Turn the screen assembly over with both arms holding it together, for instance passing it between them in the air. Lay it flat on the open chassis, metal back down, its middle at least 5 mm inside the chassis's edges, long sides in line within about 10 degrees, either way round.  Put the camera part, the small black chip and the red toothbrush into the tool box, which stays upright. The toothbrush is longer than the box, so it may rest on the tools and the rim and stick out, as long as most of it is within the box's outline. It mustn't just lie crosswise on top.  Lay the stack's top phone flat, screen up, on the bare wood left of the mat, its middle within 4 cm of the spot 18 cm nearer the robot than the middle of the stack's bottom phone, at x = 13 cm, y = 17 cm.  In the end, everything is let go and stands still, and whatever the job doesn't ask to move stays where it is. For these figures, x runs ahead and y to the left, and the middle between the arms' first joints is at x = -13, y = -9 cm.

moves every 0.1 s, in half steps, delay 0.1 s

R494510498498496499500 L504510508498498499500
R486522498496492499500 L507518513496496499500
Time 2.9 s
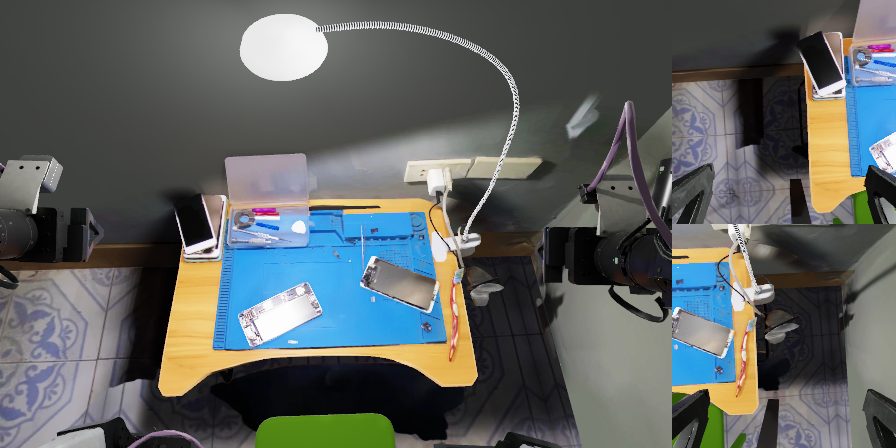C561 R582633311502588548600498499090 L405634319502588547600500497090

R468550494491482495495 L513544531492490498500
R454568494490472493495 L522568544488484498500
R442588492489462488491 L531592564484476497500
R437598495490456486491 L531602577484470497500
R434606496488452486491 L530606587484464497500
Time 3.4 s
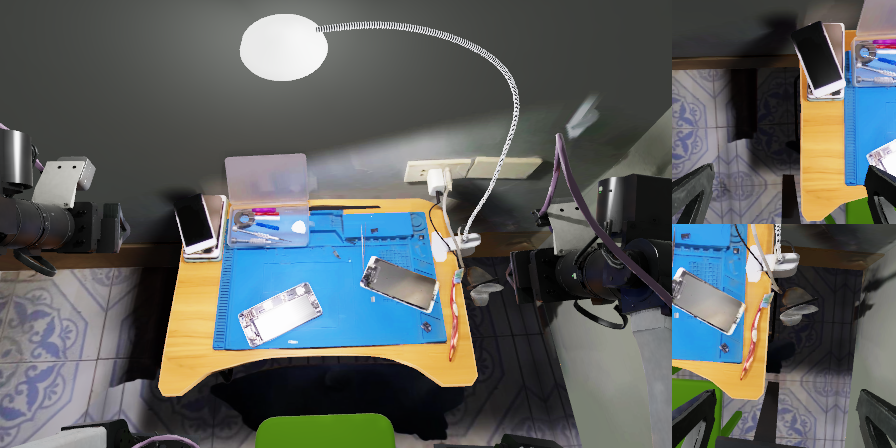C561 R572650308496594534598498518078 L412648327501593538600498503090

R433606500490452486491 L529608589486462498500
R432608504490452486491 L531606589485462500500
R431612506490452486491 L532606585485462500500
R431618506487452488491 L533604583485462500500
R429618505487452488491 L532594587490464499500
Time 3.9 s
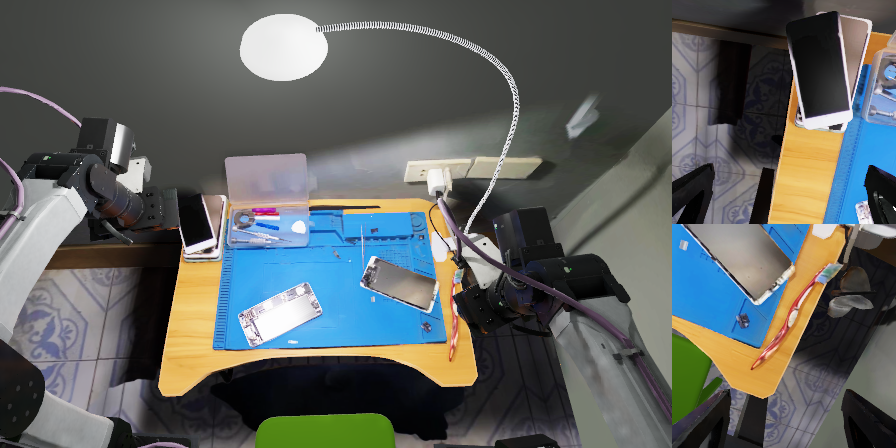C561 R557675303494598517587497550061 L419673343496597522598499522090

R435608507491454489491 L528578580492466500500
R439596508492458491491 L525570568492470500500
R457570512497470495491 L519550548494476500500
R467548513499478496491 L514534529494482500500
R482524509503486499491 L505516512496488501500
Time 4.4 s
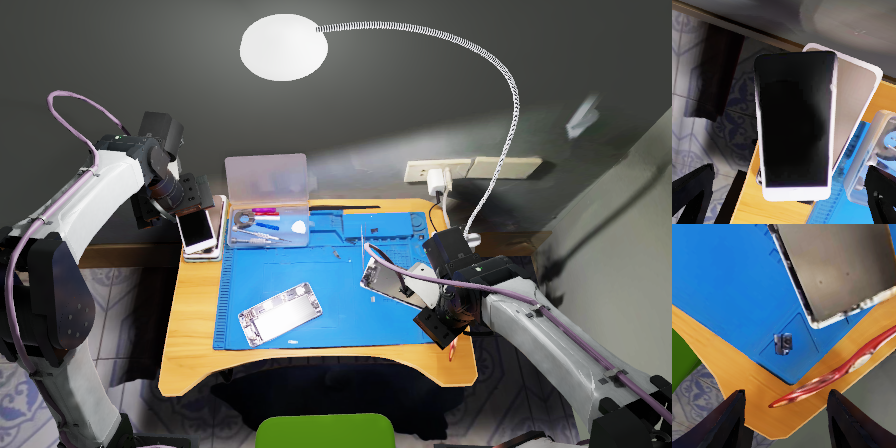C561 R546693303496600507572498569044 L425688357495598517593499537090

R492512506503490499491 L501504504497492503500
R499506502501494498491 L499502497497494503500
R501506498499496497495 L499502496497496503500
R501506496 L499502496
R501506496 L499502496
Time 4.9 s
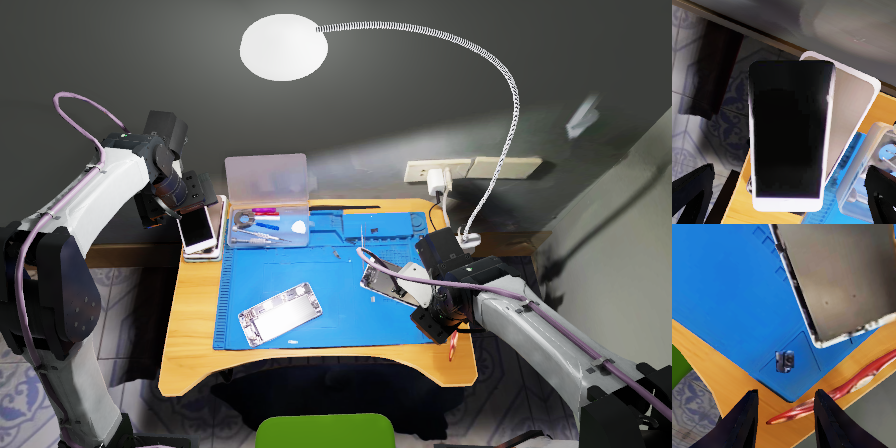C561 R544694304495600508570497571032 L425688358495598517592498540090

R501506496 L499502496
R501506496 L499502496
R501506496 L499502496
R501504496 L499502496
L500504494
L498504493
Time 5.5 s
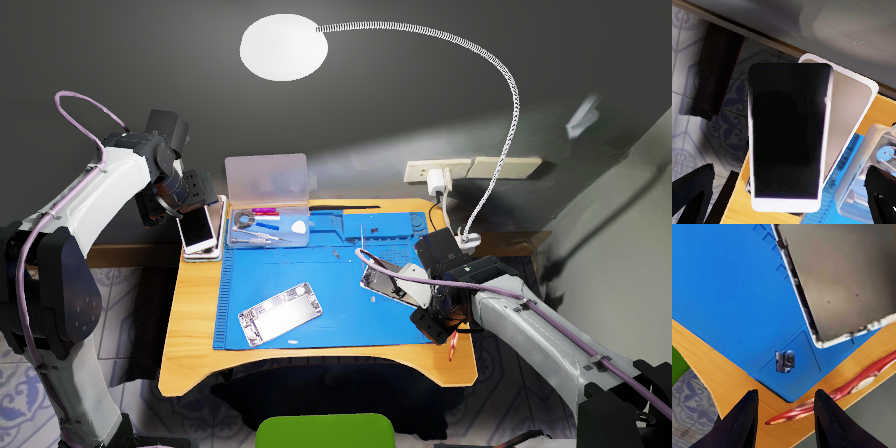C561 R545695304496600508570497572032 L425688358494598517592499540090

L498504493
L497502495
L499502496
L499502496
L499502496
L499502496
L499502496
R500510500 L500516494496502501495
R500522500 L500530494496502501495
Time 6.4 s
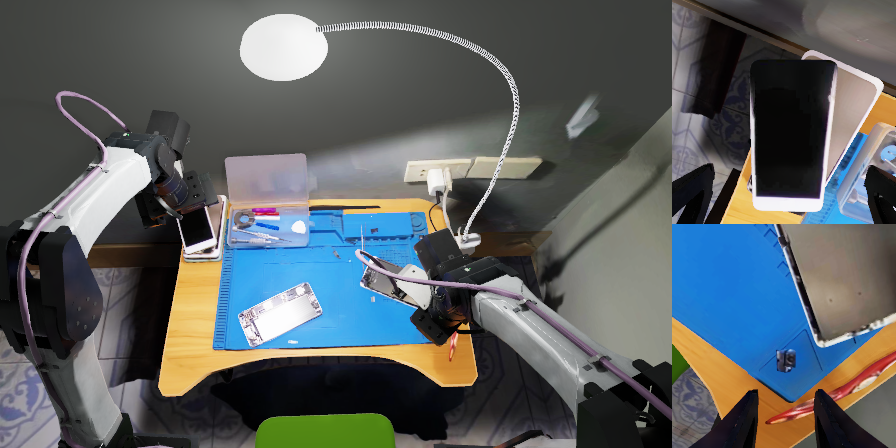C561 R545695303497600507569497572032 L425688358493598516592500540088

R500538500 L502548492
R499550502 L504564489496504501500
R498542506 L503558490
R496530511 L503546499
R495516515508500502500 L500532506
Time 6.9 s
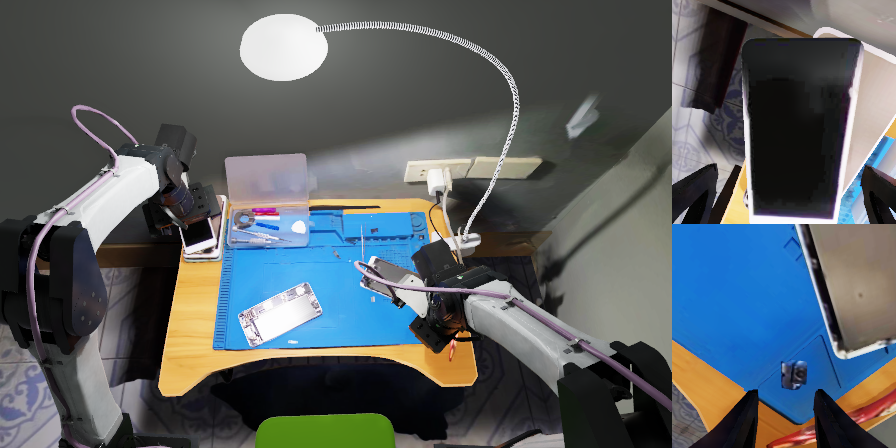C561 R546704302498600505569498572032 L425697355493599512592502540085

R496512513508500502500 L500526506
R498510508 L501522503
R498508506 L500520500
R498502508 L501510503503502499500
R498500508 L500502506
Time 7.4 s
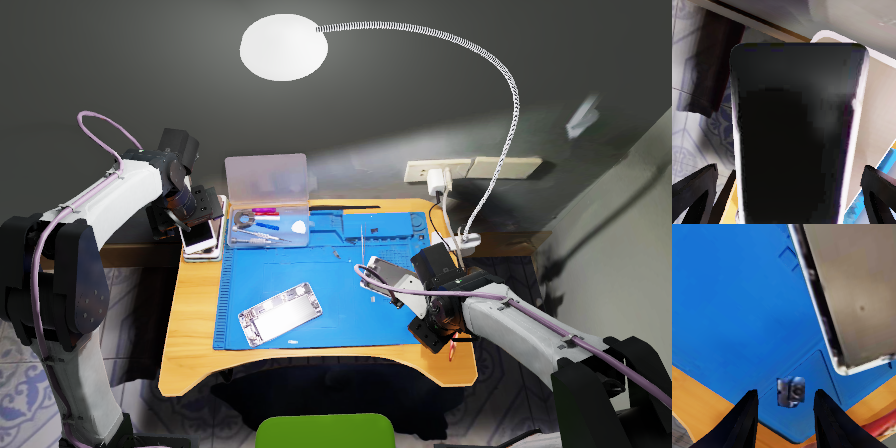C561 R545705303497600507569497572032 L425699357493599514592501540085

R498500508 L501502503
R498500508
R498500508
R498500508
R498500508
R498500508
R498500508
R498500508
R498500508
R498500508
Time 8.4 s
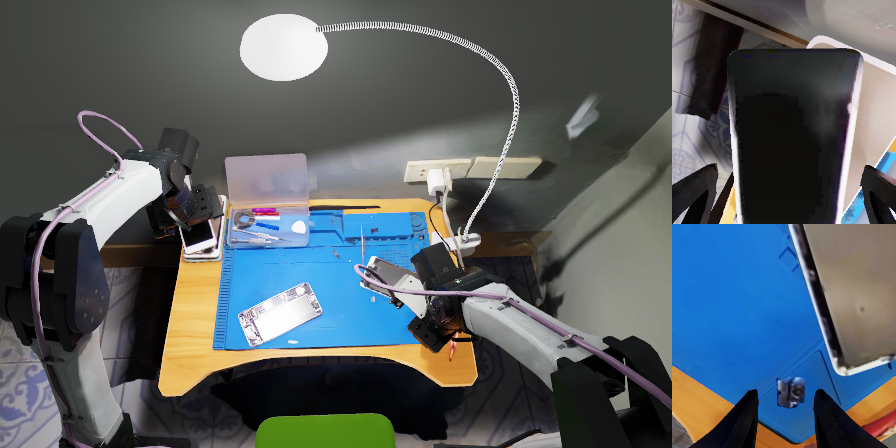C561 R545705303497600507569497572032 L425699357493599515592501539085

R498500508
R498500508
R498500506 L501504498
R498500506500500500495 L501504498500500500495
R498500506500500500495 L499504497500500500495
R498500506500500500491 L499502497500500500491
R500500506502502501491 L501500498500500500491
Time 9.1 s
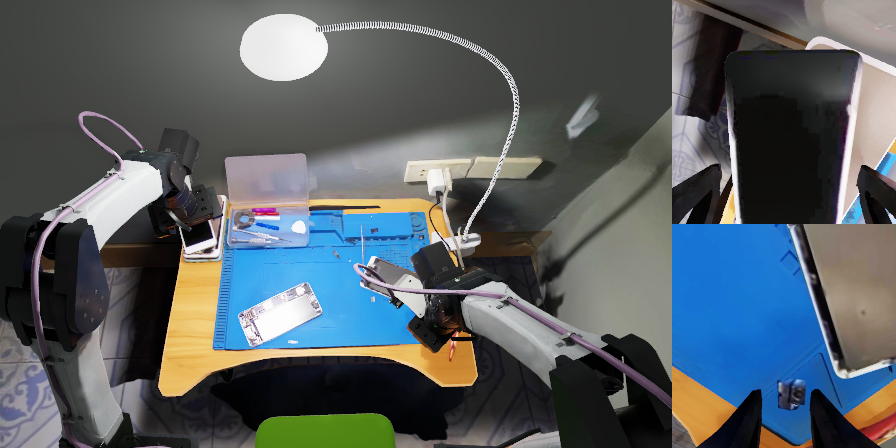C561 R545705303496600506569498572025 L425700357493599515592501539078

R500500506502502501491 L500500500500500500491
R503500505503502499491 L500498500500500500491
R503500505503502499492 L501500498500500500491
R505500504501502498493 L501498498500500500491
R506500502501502498494 L501498498500500500491
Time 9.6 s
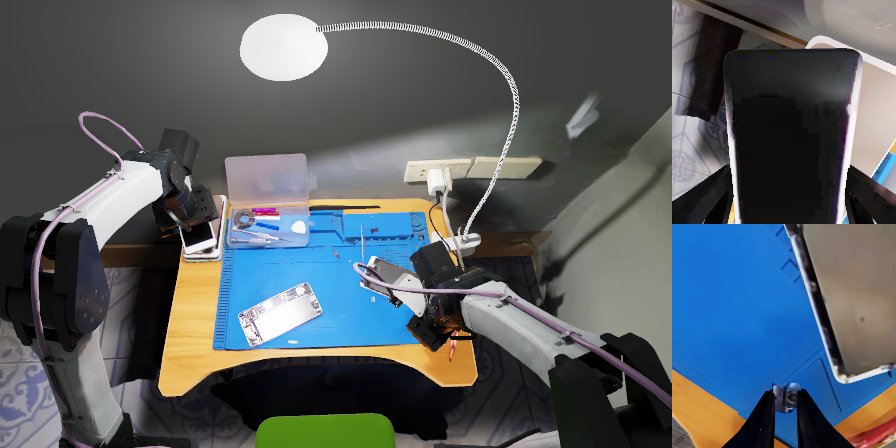C561 R544706303496600507569498573012 L425700357493599515592501539063

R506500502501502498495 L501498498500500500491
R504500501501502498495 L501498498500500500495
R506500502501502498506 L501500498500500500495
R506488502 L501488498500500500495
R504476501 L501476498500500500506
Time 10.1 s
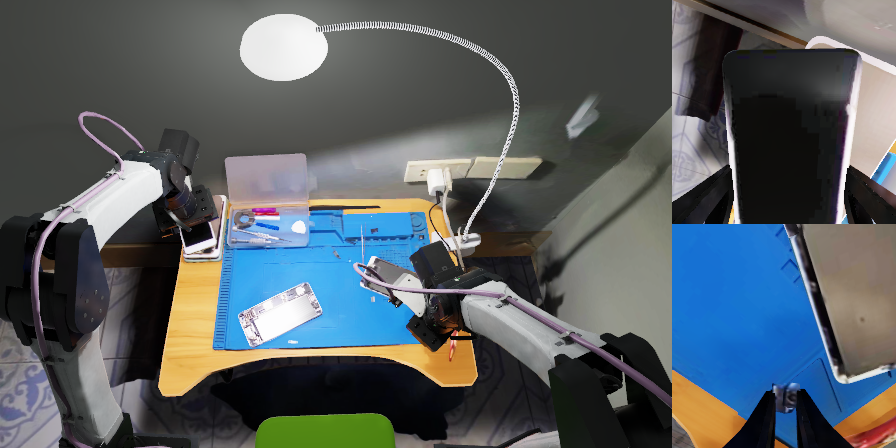C561 R544706303496600507569498573012 L425700357493599515592501539063

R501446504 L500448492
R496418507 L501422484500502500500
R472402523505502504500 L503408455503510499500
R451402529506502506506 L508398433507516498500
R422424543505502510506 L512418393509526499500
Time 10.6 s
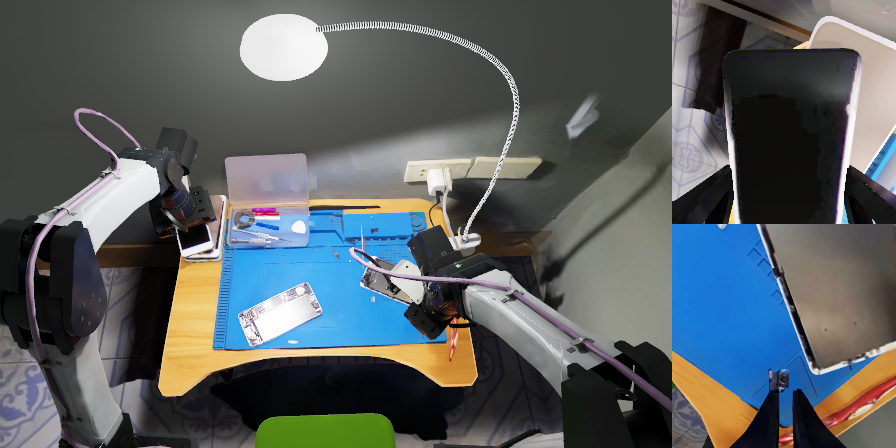C561 R540694309494599512568495574006 L425694352493599513593502536063

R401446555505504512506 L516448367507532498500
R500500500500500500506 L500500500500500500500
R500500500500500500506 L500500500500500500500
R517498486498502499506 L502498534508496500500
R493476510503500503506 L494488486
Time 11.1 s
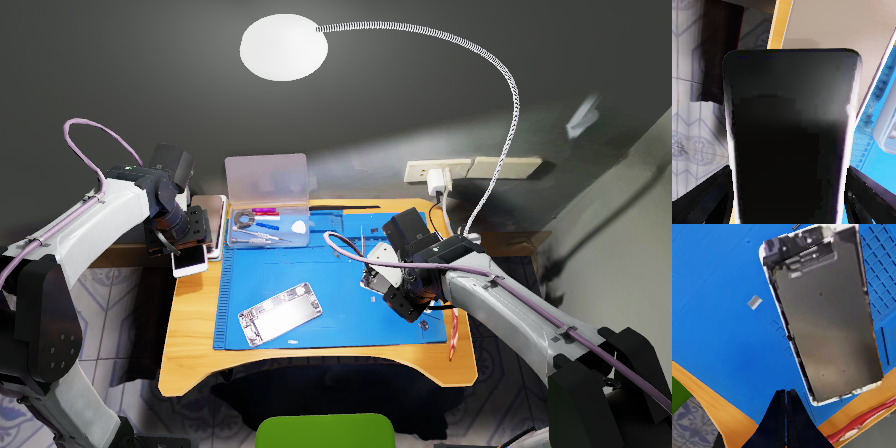C561 R532691314492599513566495575000 L427694340494599510596503527063

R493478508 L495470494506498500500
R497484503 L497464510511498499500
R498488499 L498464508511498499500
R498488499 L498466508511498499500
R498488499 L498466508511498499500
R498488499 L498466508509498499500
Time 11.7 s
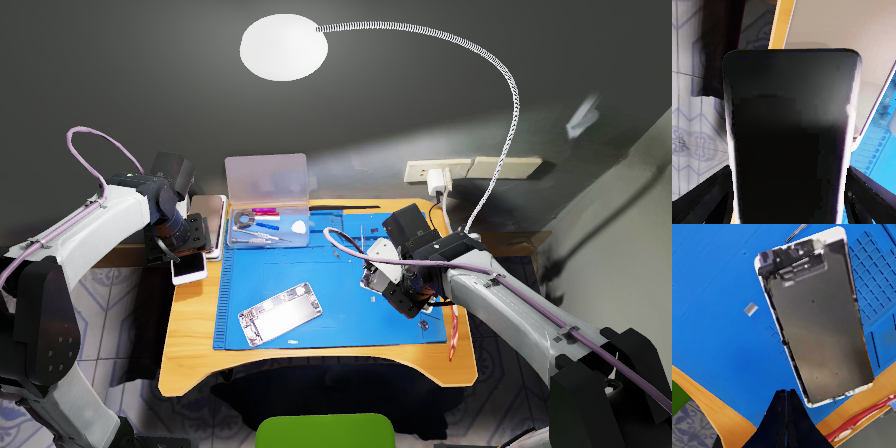C561 R532690315492599515566494575000 L427694338494599509596504527063

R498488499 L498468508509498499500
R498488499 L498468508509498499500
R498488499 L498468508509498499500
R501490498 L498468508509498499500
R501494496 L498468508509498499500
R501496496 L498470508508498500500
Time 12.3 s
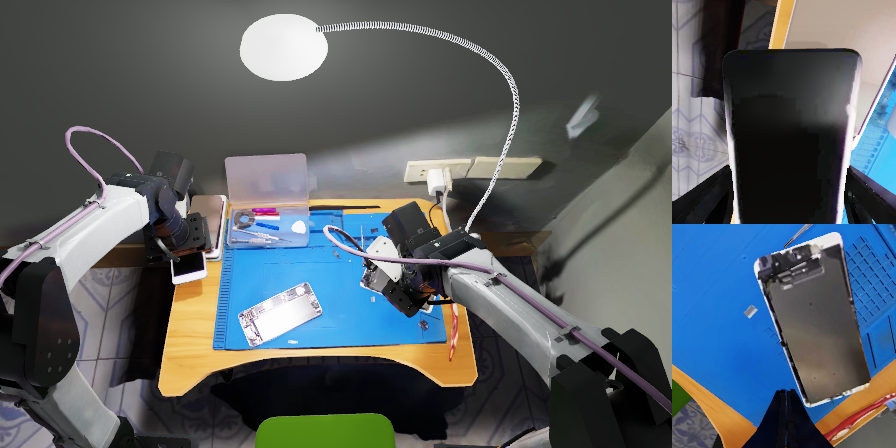C561 R531689316492598515566494574000 L427693338494599510596503527063

R501496496 L498478506
R501496496 L499490504
R501494496 L497494503
R501496496 L499496504
R509498490 L499486504
R515500486498502499500 L499476504
R534506471497504497532 L499464491502502501500
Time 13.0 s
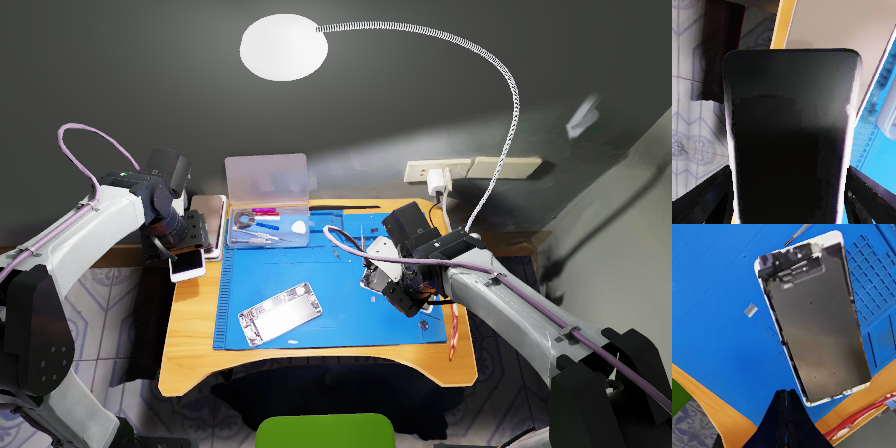C561 R532689316492599515566494575000 L427690338494599511596502527063

R550512455493506496532 L500452479504504499500
R563514444491506495518 L503456449506512500500
R567512447493506496500 L508470421504518499500
R553508456495504496500 L510512394502524501500
R541506462495504496500 L515540390503530499500
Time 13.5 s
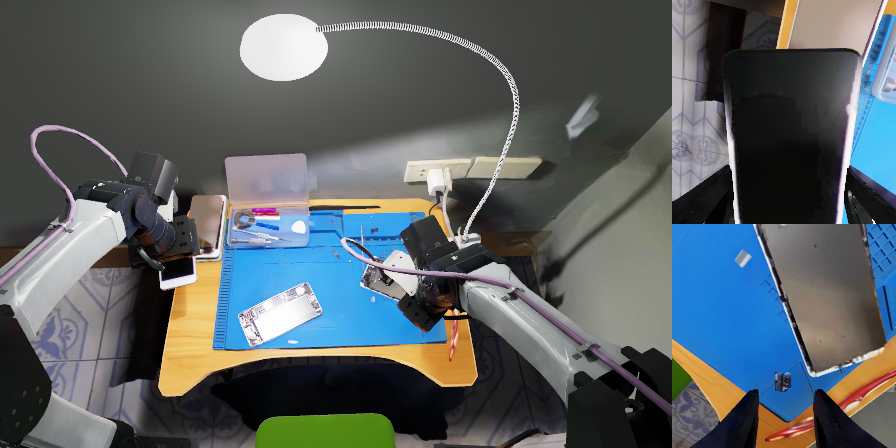C561 R541692308495599511569496573031 L426683327495599516597501522063

R527504475 L518560409504528499500
R519502481 L517562438507524498500
R515502484 L517548474511518497500
R513500485 L514534494512514495500
R512500487 L512516508511508497500
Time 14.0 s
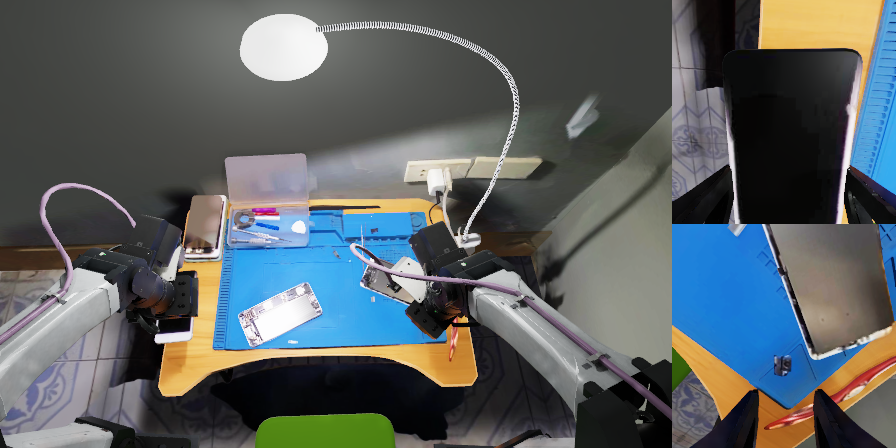C561 R542693306495599510569496573031 L427694309497599515600502509063

R512500487 L512508514509506497500
R512500487 L510504514507504498500
R512500487 L508506509
R513500485 L507506504
R510500486 L507506504
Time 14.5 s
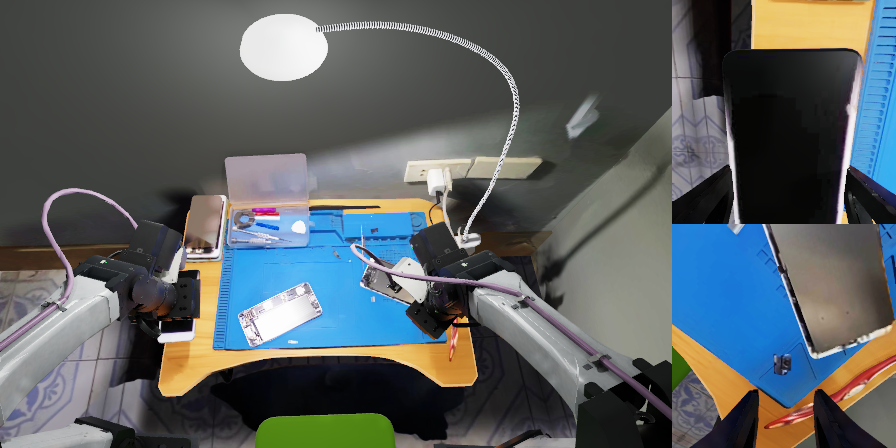C561 R543693306495599510569496572031 L428694311498598518600501508063

R507500492 L507506504
R504500495 L508506502
R504502495 L507506504
R504502495 L505506504
R504500495 L505506504
R504500495 L505506504
R504502495 L505506504
R504502495 L505506504
R504502495 L506506502
R504502495 L504506501
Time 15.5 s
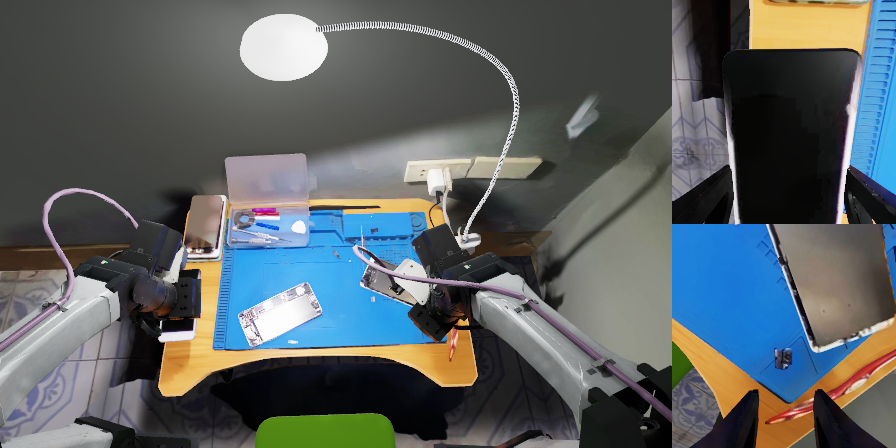C561 R543692305495599510569496572031 L428694311498598519600500508063

R504502495 L503504499
R503500497 L502504501
L501504498
L501504498
L501504498
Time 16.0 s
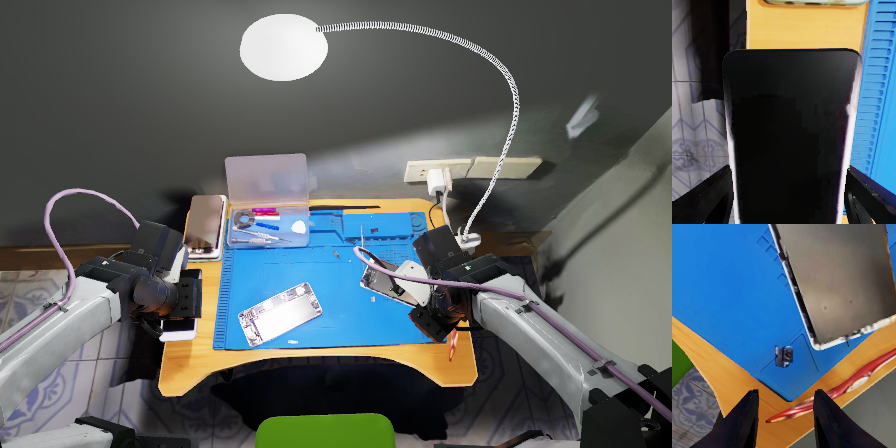C561 R544693304496599509569496572031 L428694311498598520600500507063

L501504498
L501504498
L501504498
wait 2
R503506499
R506516495496498499500
R506520494
R503516497
R497512501
R496508505
R496506507
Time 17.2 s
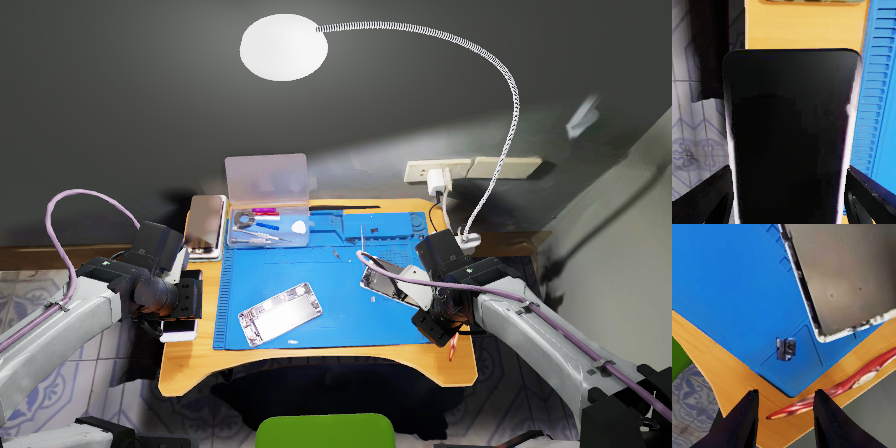C561 R545694303496600508569497572031 L428694311498598519600500507063

R496506505
R496506505
R496506505
R496506505
R496506505
R497506503
R497506501
R500506500
R500506500
R500506500
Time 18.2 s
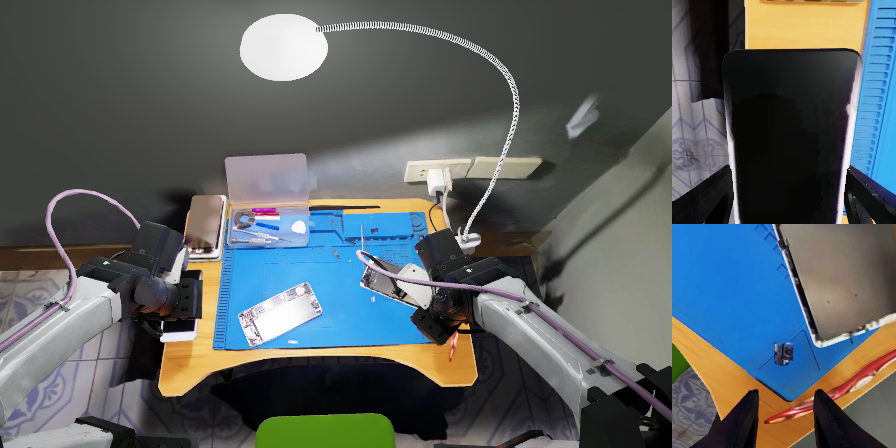C561 R545695304496600509569497573031 L428694311498598519600500507063

R501506498
R501506498
R501504498
R501506498
R501506498
R501506498
R501506498
R501506498 L501508503498502499500
R501504498 L505522506496502501500
L505528506493502502500
L505520506
L503506505
L502496507
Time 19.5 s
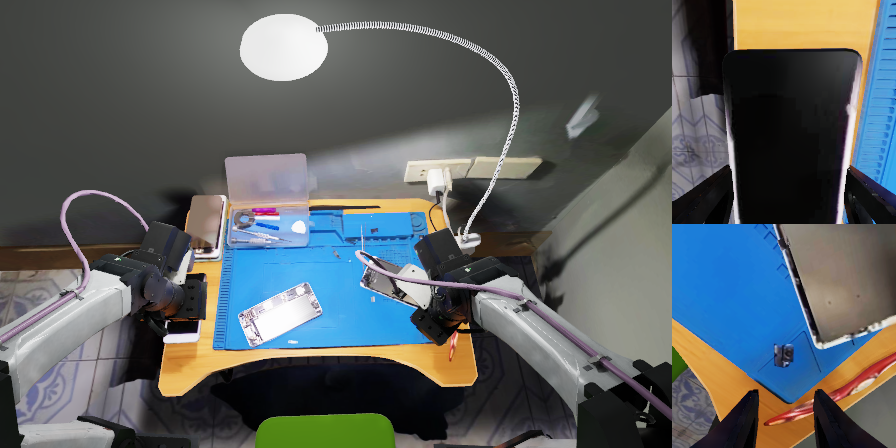C561 R545695304496600508569497573031 L429699311498599515600501506063

L500496506
L501496504
L501496504
L499496504
L499496504
L499496504
L499496504
L499496504
L499496504
L501496504
L501496503
R498510499 L501508504
R496522501499500497500 L501520504503500499500
R492538504 L499532502
R491548510 L498542499503500499500
R488540511 L500536500
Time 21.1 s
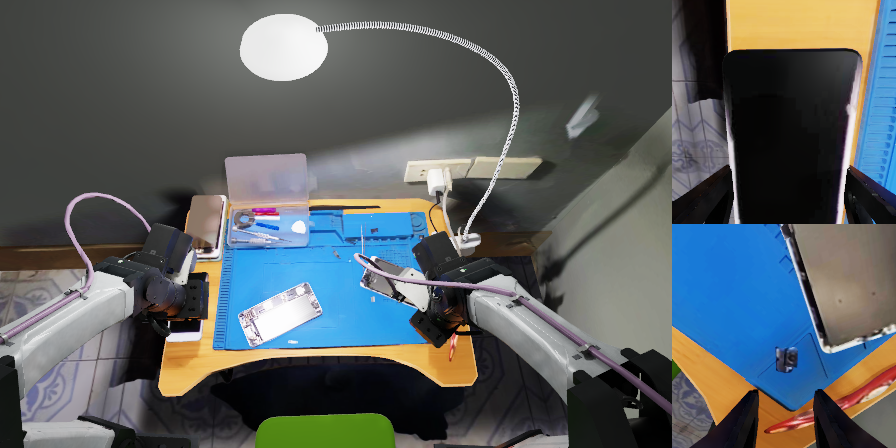C561 R545701303498600504569498573031 L429702312498599517600501505063

R488528513506502502500 L501528503
R487516515508502502500 L502518507
R490514514508502502500 L502512507
R493512510506502502500 L502510501
R493508508 L501508496497500501500
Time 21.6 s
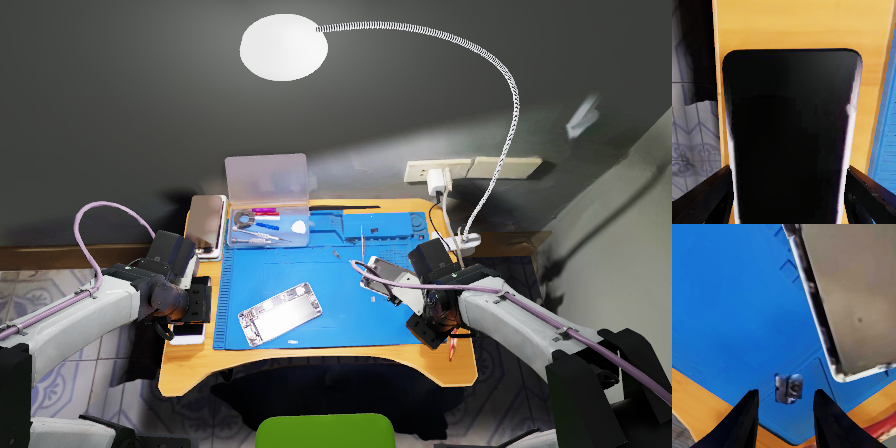C561 R544705304497600505568498573031 L429705312498598518600501505063

R493502508 L500506494
R493500510 L497506495
R493502510 L499504497
R493500510
R493500510
R493502510
R493500510
R493500510
